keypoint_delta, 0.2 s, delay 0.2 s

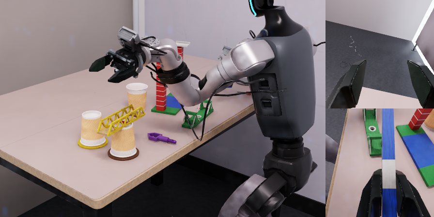R 198 488 1460, -59 57 -58, -76 -15 63, 13. L -136 315 1003, -60 11 -79, -79 -22 57, 56. Camera 564, 0 37 93, 100 -1 0

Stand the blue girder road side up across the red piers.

R471485479429420522457420512 L532475459506359561474373521
